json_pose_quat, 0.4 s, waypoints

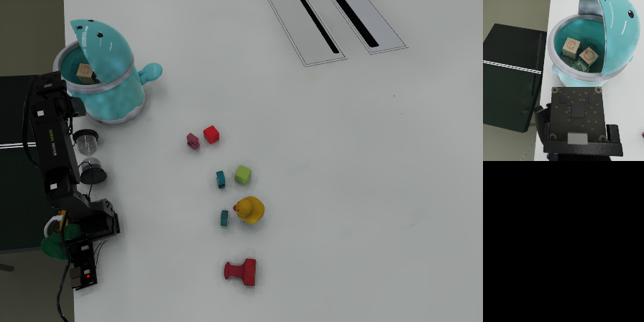R -3 169 130, 1 63 -78, 100 -2 0, 40. Camera 148 -200 523, 21 43 -88, 94 -34 6
{"arm": {"position": [-0.003, 0.169, 0.130], "rotation": [0.232, -0.673, -0.661, -0.239], "gripper": 0.040}}

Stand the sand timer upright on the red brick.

{"arm": {"position": [-0.010, 0.152, 0.095], "rotation": [0.089, -0.697, -0.706, -0.086], "gripper": 0.041}}
